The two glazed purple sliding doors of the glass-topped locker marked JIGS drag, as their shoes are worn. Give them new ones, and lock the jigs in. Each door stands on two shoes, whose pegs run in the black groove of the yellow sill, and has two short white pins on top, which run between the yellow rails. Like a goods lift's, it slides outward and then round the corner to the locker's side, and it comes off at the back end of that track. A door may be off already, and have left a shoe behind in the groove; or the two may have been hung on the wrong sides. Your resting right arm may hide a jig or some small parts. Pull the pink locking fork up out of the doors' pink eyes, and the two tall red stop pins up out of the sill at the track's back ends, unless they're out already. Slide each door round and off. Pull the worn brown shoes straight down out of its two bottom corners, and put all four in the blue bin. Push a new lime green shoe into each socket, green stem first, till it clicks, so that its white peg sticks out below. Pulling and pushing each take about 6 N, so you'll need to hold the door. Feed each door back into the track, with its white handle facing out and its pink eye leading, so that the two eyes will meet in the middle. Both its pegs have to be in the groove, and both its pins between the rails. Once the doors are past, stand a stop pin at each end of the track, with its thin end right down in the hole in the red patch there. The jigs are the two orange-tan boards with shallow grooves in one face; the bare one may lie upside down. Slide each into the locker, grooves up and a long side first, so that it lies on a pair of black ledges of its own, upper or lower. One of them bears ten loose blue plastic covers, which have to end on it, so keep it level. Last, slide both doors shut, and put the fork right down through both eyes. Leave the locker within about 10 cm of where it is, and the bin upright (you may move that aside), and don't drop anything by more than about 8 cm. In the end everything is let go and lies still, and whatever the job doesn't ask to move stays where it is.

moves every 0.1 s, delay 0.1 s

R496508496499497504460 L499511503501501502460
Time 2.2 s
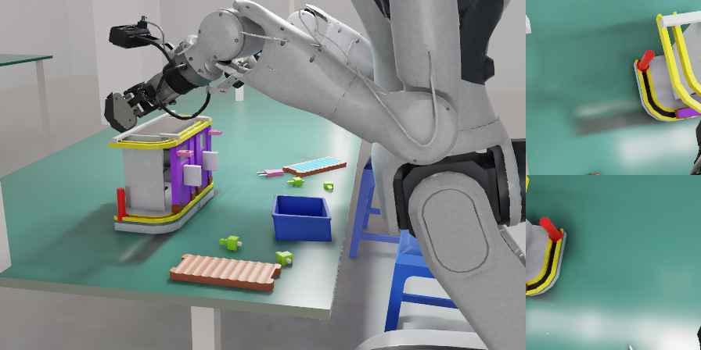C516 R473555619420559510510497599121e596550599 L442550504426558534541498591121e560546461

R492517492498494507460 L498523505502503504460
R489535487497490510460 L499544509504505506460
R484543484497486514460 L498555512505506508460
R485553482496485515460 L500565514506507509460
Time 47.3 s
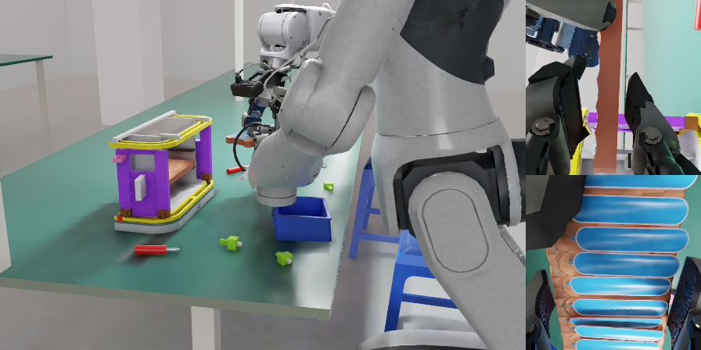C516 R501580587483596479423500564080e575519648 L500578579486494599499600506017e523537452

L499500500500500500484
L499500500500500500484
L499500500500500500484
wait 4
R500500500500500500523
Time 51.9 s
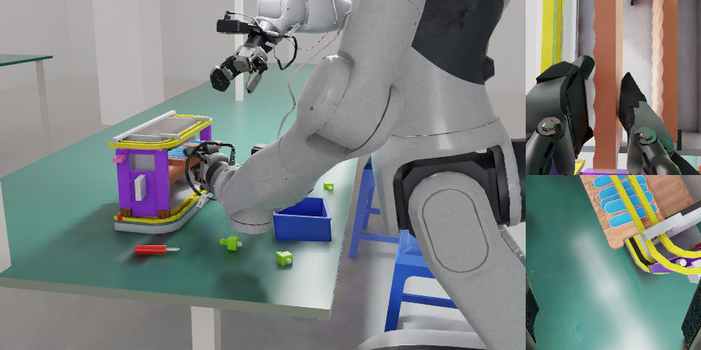C516 R482552579454570445423500564101e579511653 L465580547450491586490599504016e529535440

L498500500
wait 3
L496501502500497500490
L493501504500494500490
L492501504500495500490
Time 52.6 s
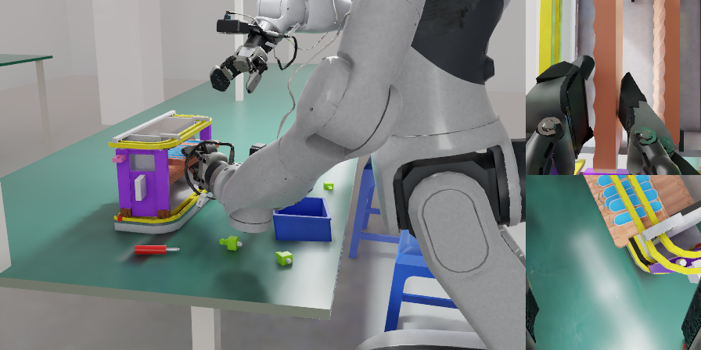C516 R482552579454570445423500564101e579511653 L463580548446491584489599504016e529536441

L492502503500497500490
L493502503
L492501503
L491500503500499500490
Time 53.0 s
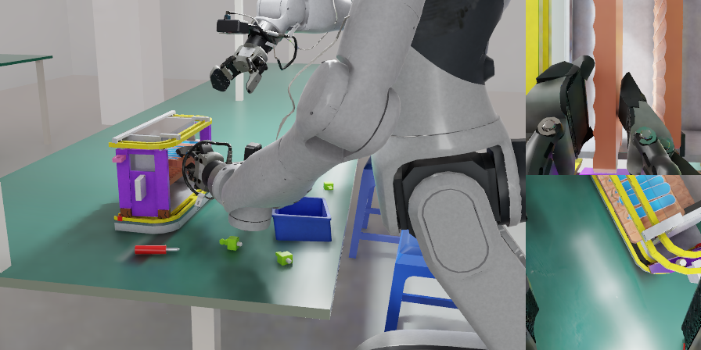C516 R482552579454570445423500564101e579511653 L460581549444491582489599503015e528536443

L492500502
L492500502
L491501502
L491500502
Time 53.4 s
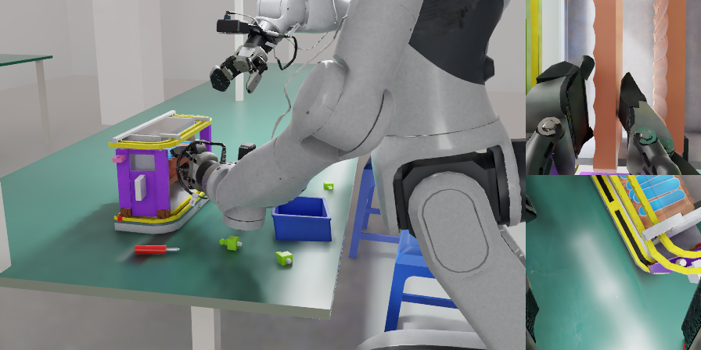C516 R482552579454570445423500564101e579511653 L457581550443491582489599503015e527537446

L491500502
L491500502
L492499502e502503506
L495499501e503503505
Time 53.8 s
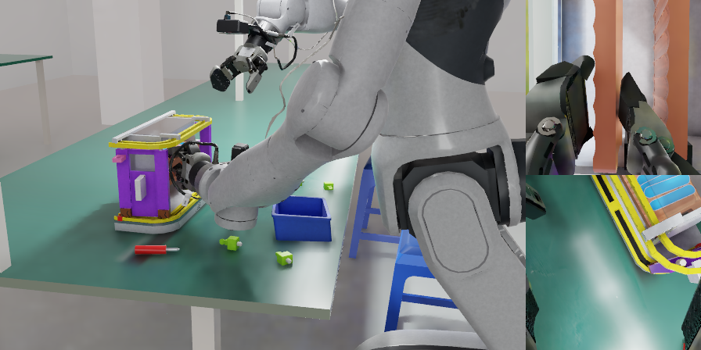C516 R482552579454570445423500564101e579511653 L453581551444491582489599503015e526537448

L496502501
L496505501
L494503501
L496501501500500500517
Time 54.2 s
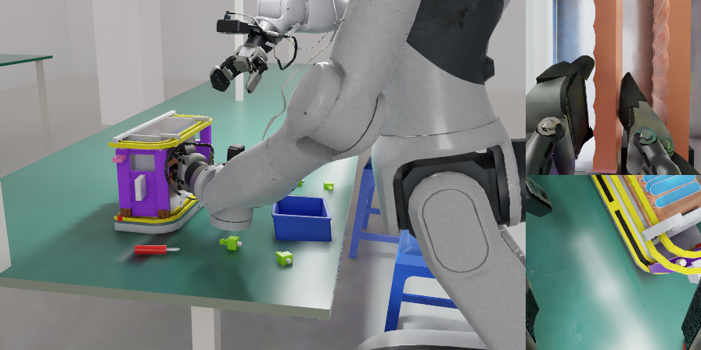C516 R482552579454570445423500564101e579511653 L452582552443491582489599503015e526538449

L498501500500500500517
L500501500500500500514
hold
hold
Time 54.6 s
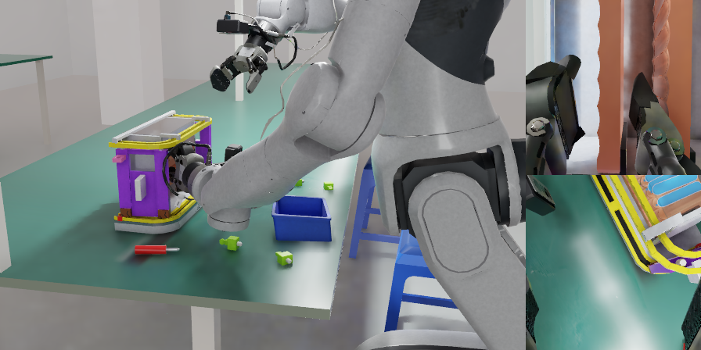C516 R482552579454570445423500564101e580511653 L451582552443491582489599503031e526538450

hold
R496504509494504499460 L511501498
R491508518489509497460 L521501495
R486519533482518494468 L533503491500500498527
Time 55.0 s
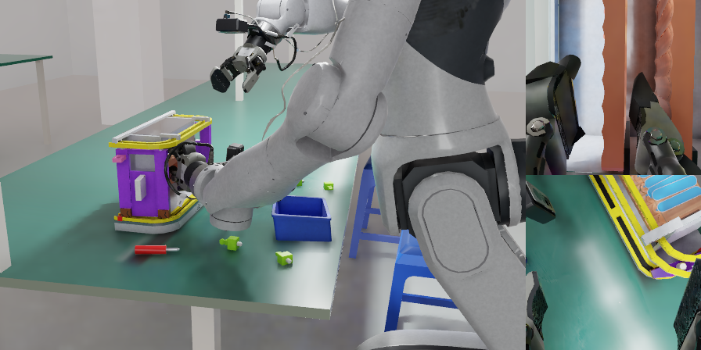C516 R480553581452565442427506568070e582511653 L454581551443490582489599504031e528538447

R482525539475523494487 L539504488501500497527
R485537537472527492500 L530506478507497484518
R489542529470528491500 L518508469513493472500
R494544519468528490500 L510507465516491466500
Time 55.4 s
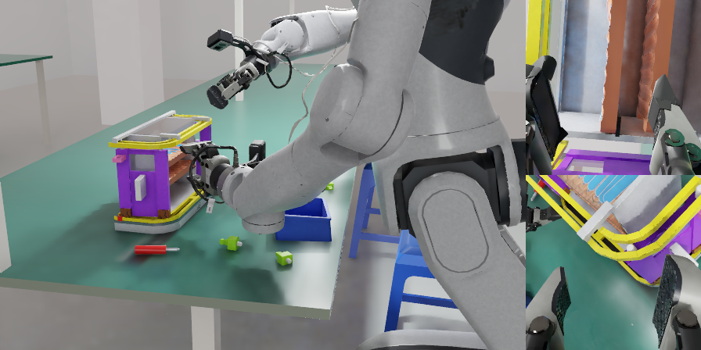C516 R472563594434545439456543579058e588514651 L464582542437495577510598515058e535536438

R495544515468528491500 L509506466517491463500
R499542512468527491500 L505504470518490462500
R502539510468527491500 L502503475518490463500e519489479
R501534509469528492500e517532471 L500500481518490463500e517491483
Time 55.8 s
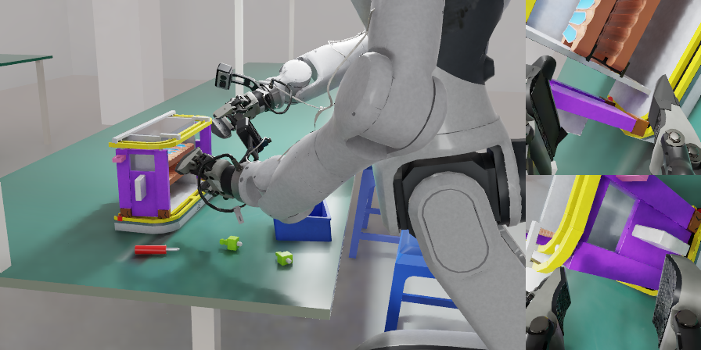C516 R470577601416528453493580560058e593525644 L465584530428514568555572543058e541531428

R501530507468528492500e516533466 L497499482519489463500
R495523504469526493500 L495498484521489464500
R490517502472524493500 L494499485522489464500
R489508500480518495500 L494499485526488466500
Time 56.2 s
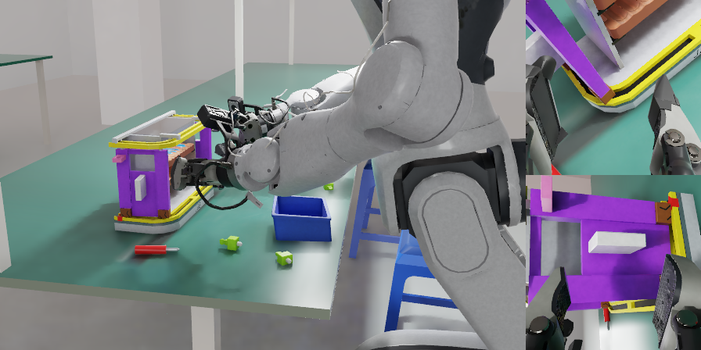C516 R468587604405522477518597518058e597535633 L463584524431534564572517568058e546529424

R492504498486512497500 L493498484529487469500
R496502500493506499500 L493500484531485471500
L492500483532484473500
R500501502 L491502485534483474500
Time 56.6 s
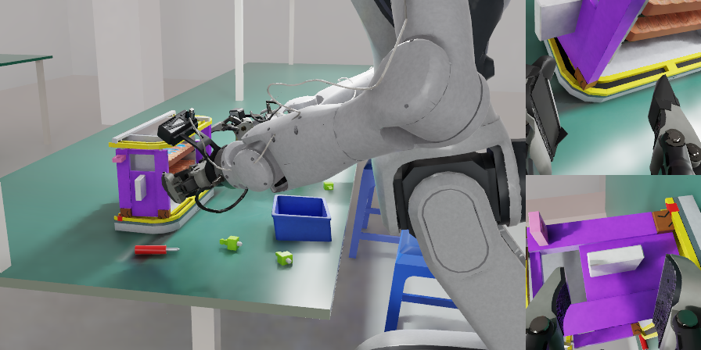C516 R466588603404522484521598504058e597539628 L460583518433534566551455574058e552530425

L488503485534482475500e524515519
L483505489533482476500e520519526
L479507491534482476500
L475508496532483478500
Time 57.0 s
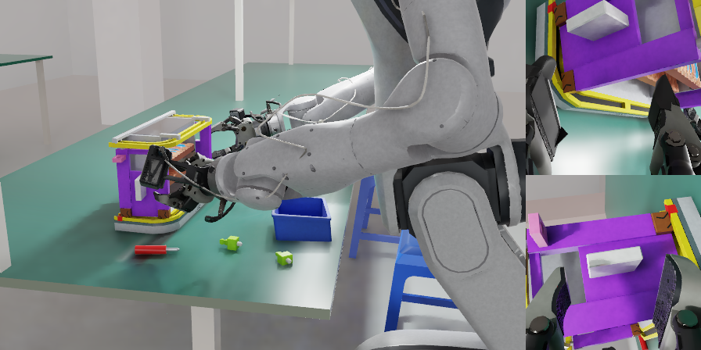C516 R466588603404522484521598504058e597539628 L453585513427526564509412547058e558536433

L472507499529484480500
L478504500522489486500
L485503500514493491500
L492502499506496496500
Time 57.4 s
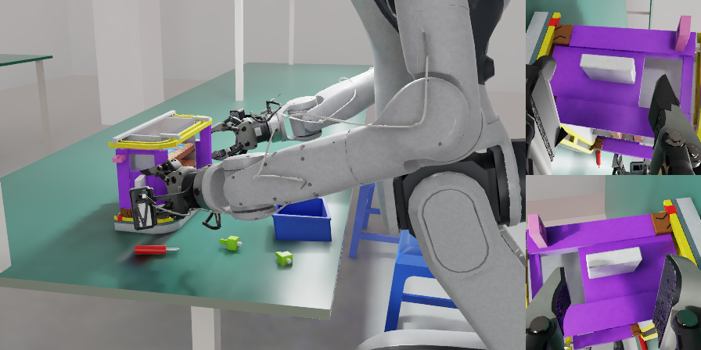C516 R466588603404522484521598504058e597539628 L445588513423523559483403515058e558541442

L497501500
hold
hold
hold
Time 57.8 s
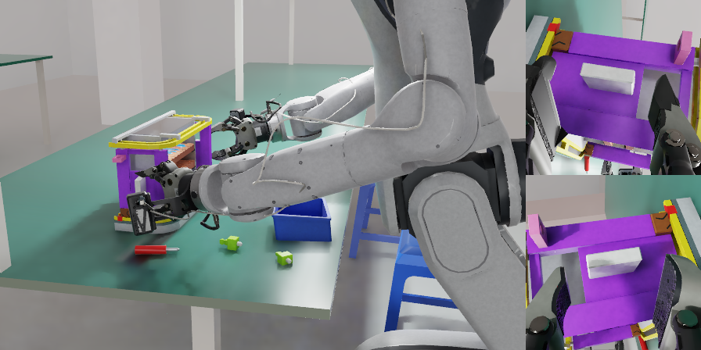C516 R466588603404522484521598504058e596539627 L444588513422523558481403514058e557542444

hold
R493502496 L496502507
R487503494 L492503513
R486503492 L492502515
R488502492 L493503511
R491502492 L495503509
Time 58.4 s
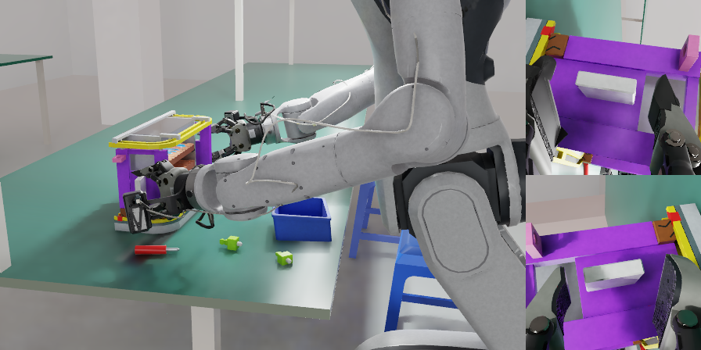C516 R461589602404522485521598504058e593541625 L441589517422523558482403514058e555543447

R492502493 L496503508
R493502494 L496502507
R494502495 L496502506
R496501496 L498501504
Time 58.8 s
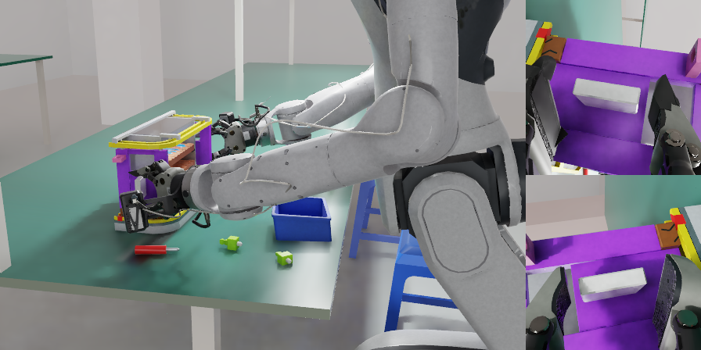C516 R459590600404522485521598504058e590542624 L439590520422523558482403513058e553544449

R499501497500499500460 L500501502500501500460
R500500497500499500460 L501501501500501500460
R500500498500499500460 L501501501500501500460
R500500498500499500460 L501501501500500500460
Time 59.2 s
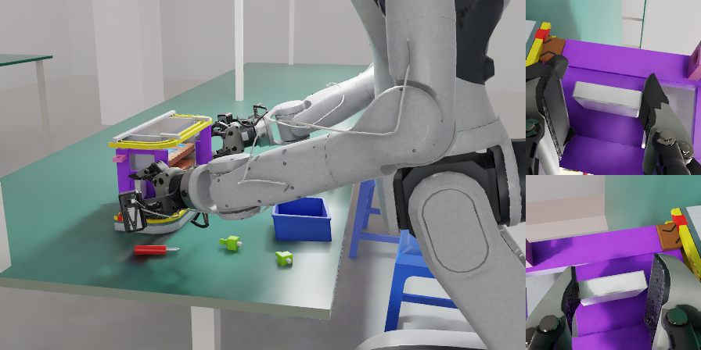C516 R458590600404522485521598504045e590542623 L439590520422523559482403514045e552544449

R500500498501499500460 L500500500500500500460
R500500498500499500460 L501500500500500500460
R500497498 L501498500
R500494498 L500495500
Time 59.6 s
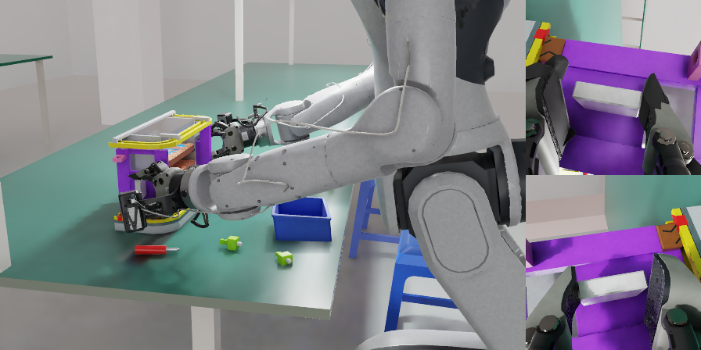C516 R458590600404522484522598504045e590542624 L439590520422523558482403514045e552544449

R500495498 L500495500
R500495498 L500496501
R499496498 L500498501
R499496499
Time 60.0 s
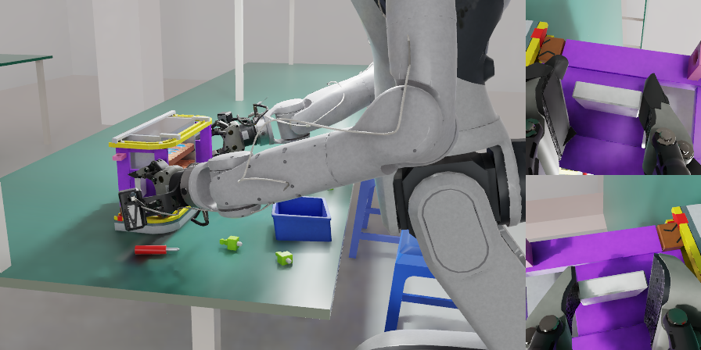C516 R458589600404523484522597504045e590542624 L439589520422523558482403514045e552544449

R499496499
R499496499
R499497499
R499498499
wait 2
R499499500 L499499500500501500490
R498498501500499500490 L498499500501502500490
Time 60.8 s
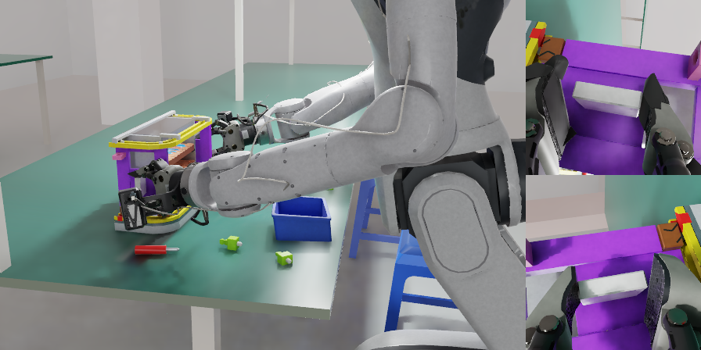C516 R458589600404522484522598504045e590542624 L439589520422523559482403514045e552544449

R497498502 L497499500
R496498503500498500490 L496499499500502500490
R496498504 L495499499500503500490
R495498504501498501490 L495499499
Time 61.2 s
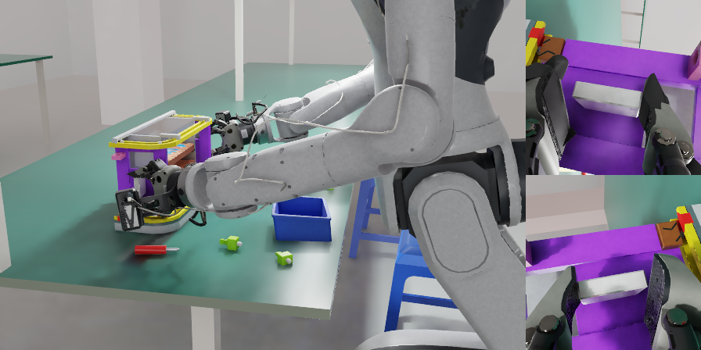C516 R458589600404523481522597505045e589542625 L438589521425523561482403514045e551543448

R495498504 L495499499501502501490
R495498505500499501490 L495498499
R496498504500498500490 L494499499500502500490
R495498504 L494499499500502500490
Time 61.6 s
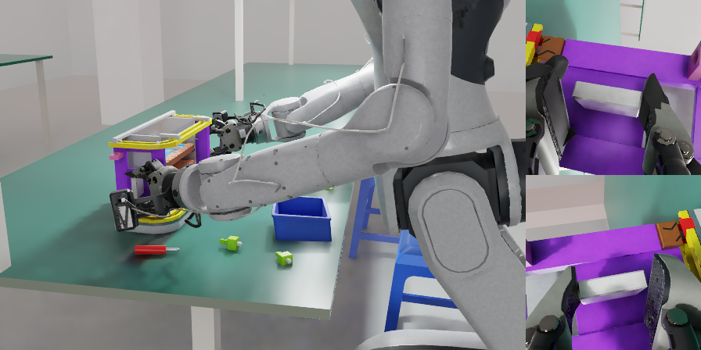C516 R456589600405522478522597506045e587541625 L437589521426522564482402513045e549543448

R494498505500498501490 L493499499500502501490
R493498505 L493499499500502501490
R492498505500498500490 L492499499500503500490
R491498505 L492498499
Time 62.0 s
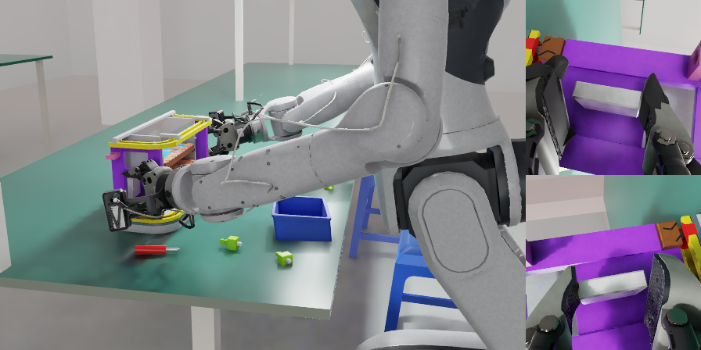C516 R455589601406522475521597506045e585541626 L435589521429522567483402514045e546543448

R493498505 L493498499500501500490
R493498505500500501490 L493499500500501501490
R492498505 L491499500
R492498505500500501490 L492499500500501500490
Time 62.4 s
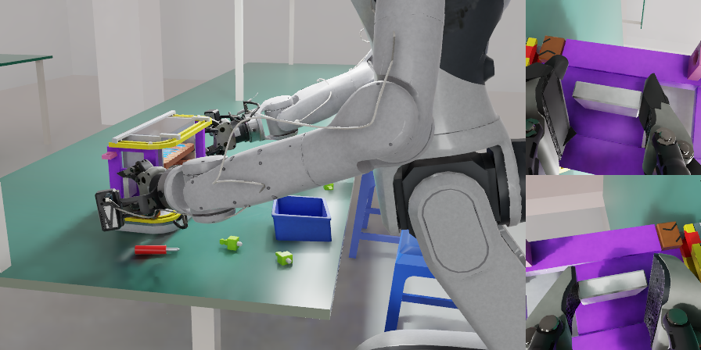C516 R452589602406522473521597507045e583541626 L432589521430522568484402515045e543543448

R492498505 L493499501
R491498505 L492499501
R492498505 L492499500
R492498505 L492499501
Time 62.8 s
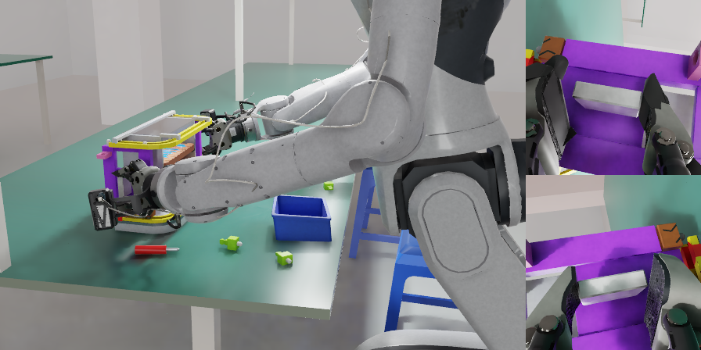C516 R450589602406522472521598507045e581541626 L430589522431522568483403515045e541543449

R491498505 L491499501
R491498505 L492499501
R492498505 L493499501
R492498505 L492499501
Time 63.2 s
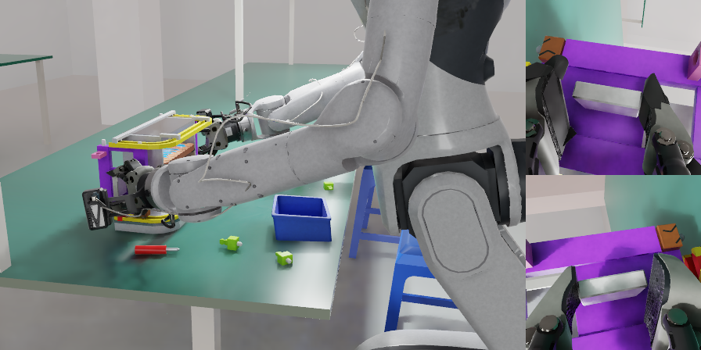C516 R447589603406522472521598507045e578541625 L427589522431522568483403515045e538542451

R492498505 L492499501
R491498505 L492499501
R491498505 L492499502
R492498505 L493499502
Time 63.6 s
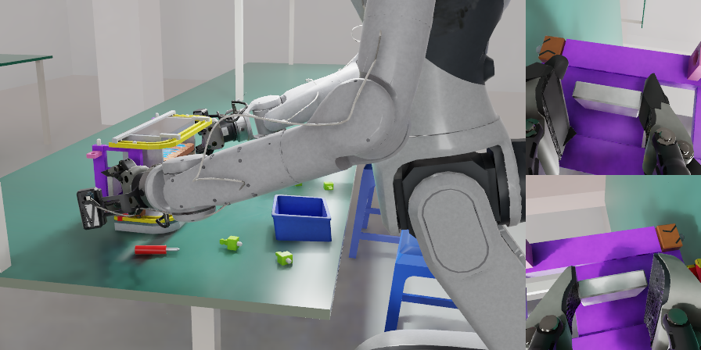C516 R445589604406522472521598507045e576541624 L425589523431522568483403515045e536542452

R492498505 L493499501
R491498505 L492499501
R492498505 L492499501
R492498505 L492499501
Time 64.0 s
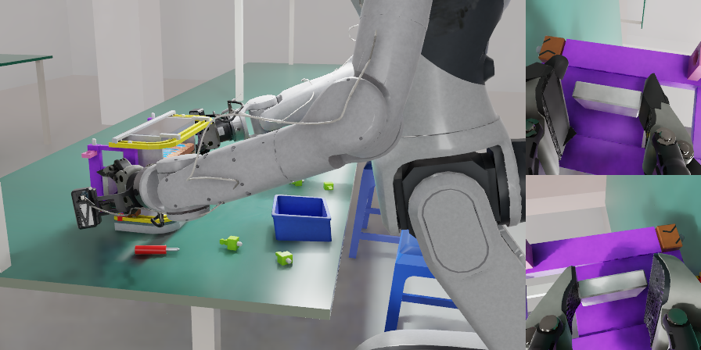C516 R443589604406522472521598507045e573541624 L422589523431522568483403515045e534542453

R491498505 L492499501
R492498505 L493499501
R492498505 L493499502
R491498505 L492499502
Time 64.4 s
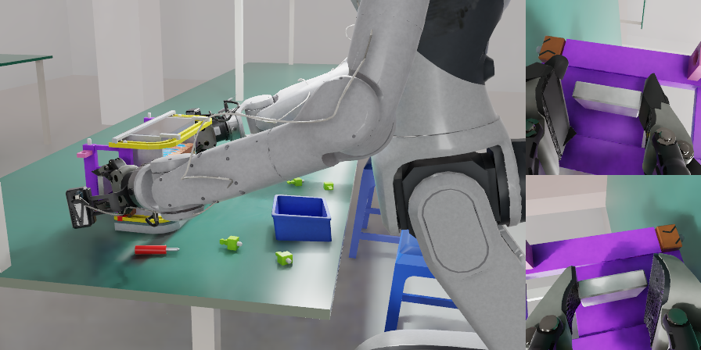C516 R440589605406522472521598507045e571541623 L420589524431522568483403515045e532542455

R492498505 L492499501
R492498505 L492499501
R491498506 L492499501
R492499506 L493498501
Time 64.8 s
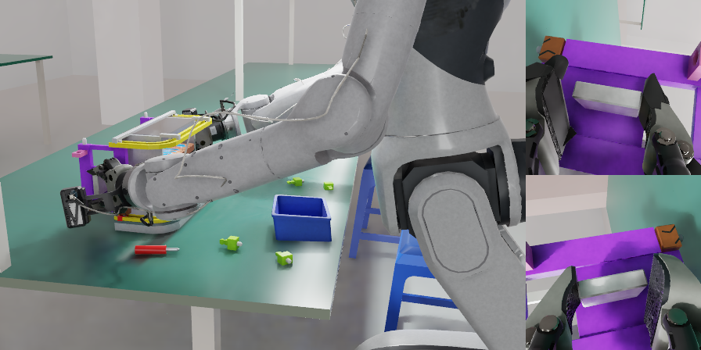C516 R438589605407522472521598507045e568541622 L417589525431522568483403515045e529541457

R492499506 L493499501
R492499505 L492499502
R492499505 L492499502
R492499505 L492499501
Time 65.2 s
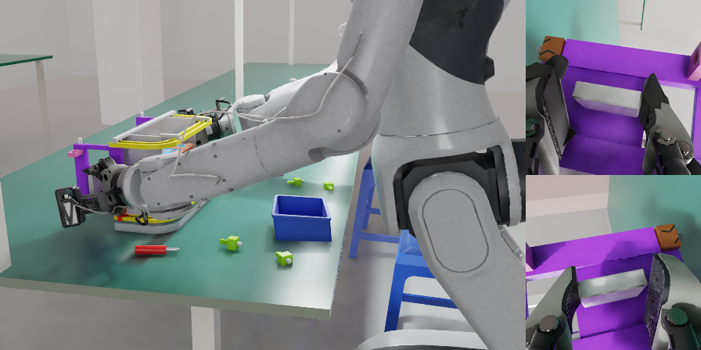C516 R435588606406522472521598507045e565540621 L415589525431522568483403515045e527541458

R492500506 L492499501
R493500505 L493500501
R493501505 L493500501
R493501505 L492500501
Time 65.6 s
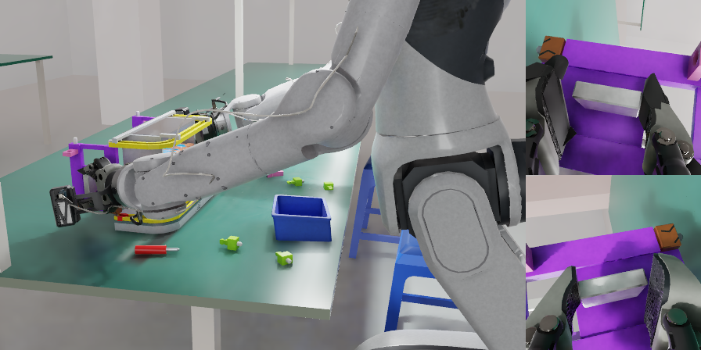C516 R432588606406521472520598507045e563540621 L413589526430522568483402515045e524540460

R494502505 L493500501
R497502505 L496500501
R499502504
R500502504
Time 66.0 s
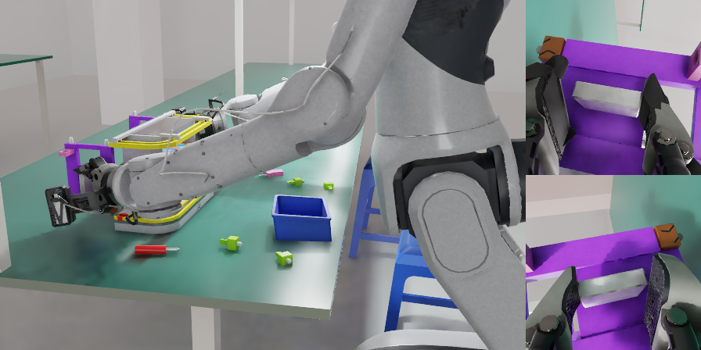C516 R431588607406521472520598507045e561539620 L411589526430522568483402514045e523539461

R500502504
R500502503
R500501502
hold
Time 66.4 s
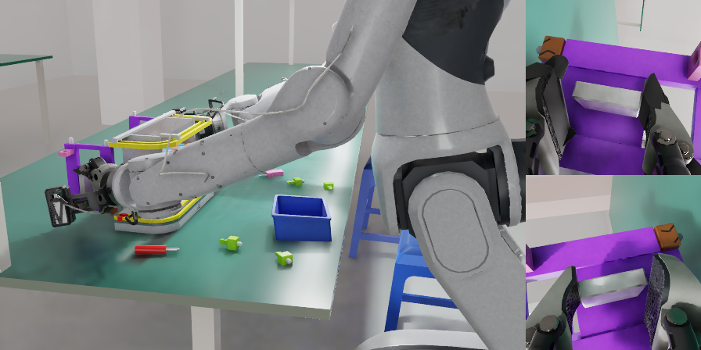C516 R431588607406521473520598507045e561539620 L411589526430522568483402515045e522539461

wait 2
R502501508499502498490 L498501493
R504503516499505497490 L497502486
R507502526500505498490 L494502477
R509501530500503498490 L493501474
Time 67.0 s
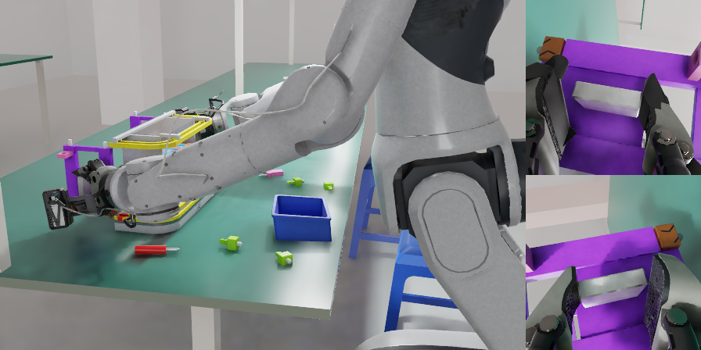C516 R432589613406524477523597505045e564539623 L410590522431522569484402515045e522539460

R523494534511497499490 L493500475
R537486534522492500490 L493500477
R552485527533486502490 L495500486
R560487517540481503490 L497499494
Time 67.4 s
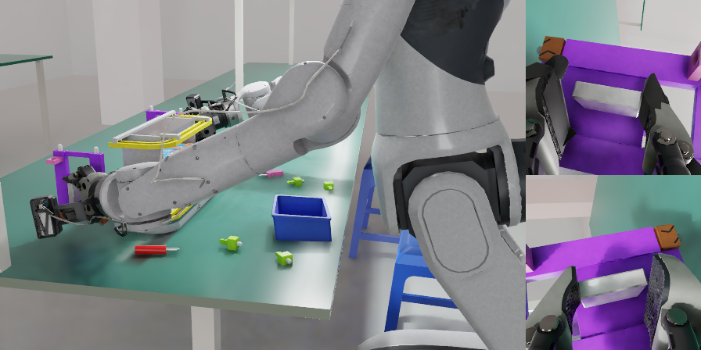C516 R444584625408529476520592534045e575534633 L408590514431522569484403515045e520537458

R563495500541478505490e550470534
R562499488541477507490e544470526
R561504473537476508490
R560504464534474509490
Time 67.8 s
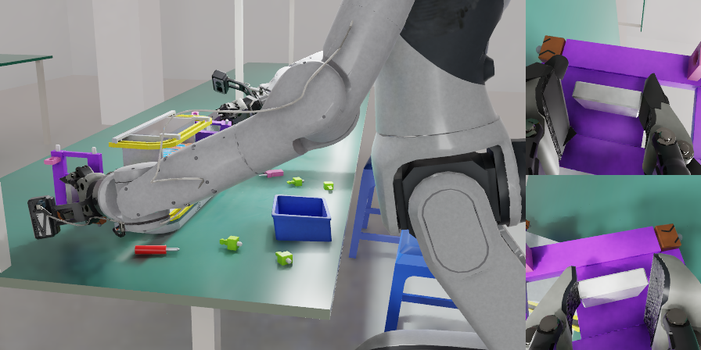C516 R468582620413537467492556582045e592522646 L408590515431522569484402515045e520537457

R556506456530473510490
R553507452527474510490
R548511447522476510490
R544515445518477509490
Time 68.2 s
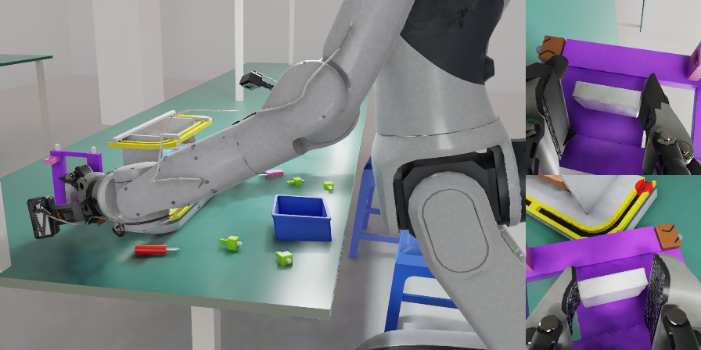C516 R488584601422540452454515587045e599514650 L408589514430522568484402515045e520537457

R538519444515479508490
R533521445512482508490e505517488
R525521454508486506490e504521486
R519521464505490504490
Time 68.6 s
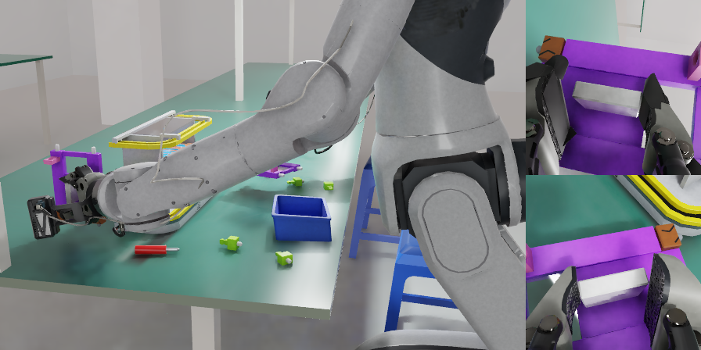C516 R502593580432543440431493572045e601517648 L408590514430522568484402515045e520537457

R510522480503495502490
R506523489501498501490
R501520496
R500518498
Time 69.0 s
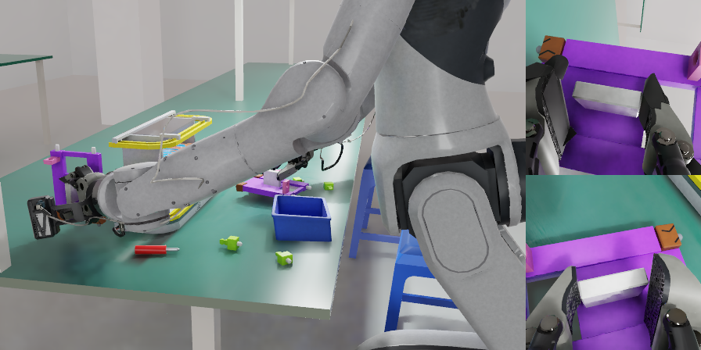C516 R505601575434543438428489568045e600523644 L408590514430522568484402515045e520537457

R500510499500500500514
R500504499500500500514
R500500499500499500512
hold
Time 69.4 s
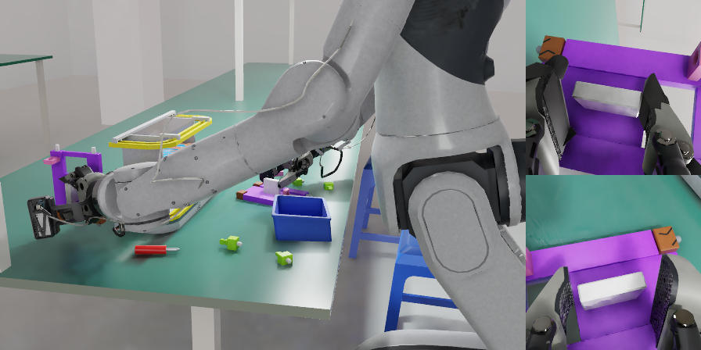C516 R504603575435543438428489568056e600525642 L408590514430522568484402515045e520537457

R501502501
R502502501
R502501500
R501501500
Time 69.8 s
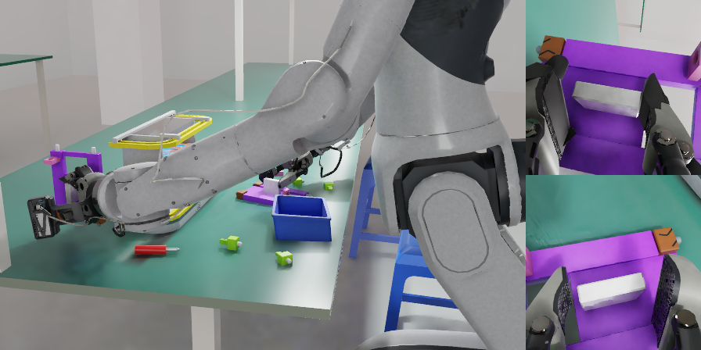C516 R505604575435543438428489568056e600524643 L408590514430522568484402515045e522537455

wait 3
R502493502 L508499493494503505490
R504486504 L517498486488506509490
R505479506 L530499476479509515490
R506477507 L540498472473512521490
R506479507 L545500472469514524490
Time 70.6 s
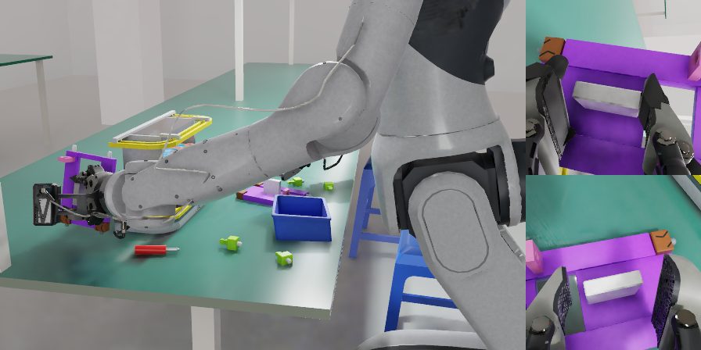C516 R507597576435543438428489568056e601520646 L417587505433526569508409542045e528536443

R505482506 L546502475467515525490
R502490503 L547501478467517525490
R500496501 L548502479467518525490
L552502479469520525490e526474464
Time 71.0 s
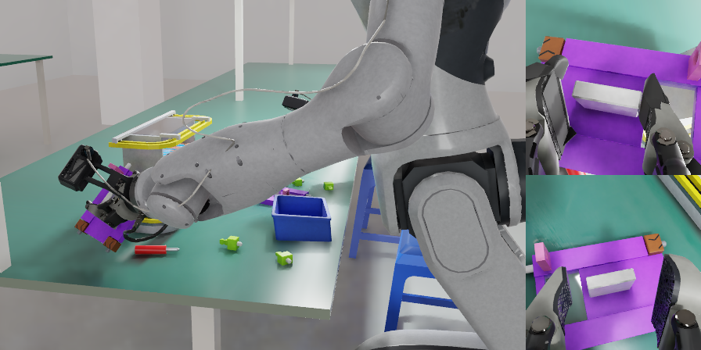C516 R508592578435543438427489568056e603515648 L435587495437535569549449571045e539527425

L555502477470521525490e526470466
L559505478474524523490
L563508482476528520490
L565515492483531513490
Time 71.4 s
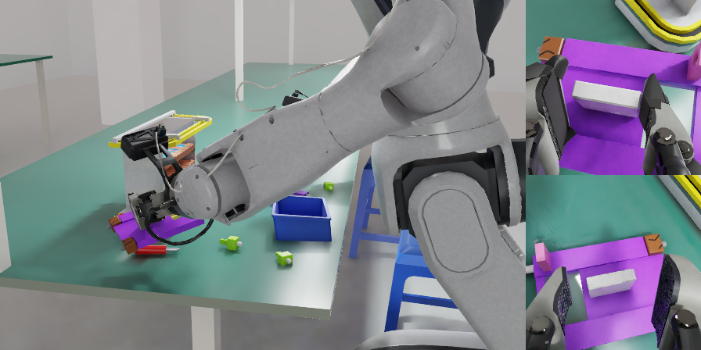C516 R508592578435543438427489568056e603515648 L458588488448542574582500557045e546516413

L564519500489531508490
L548522501493524504490
L535524501495518502490
L516522501497510501490
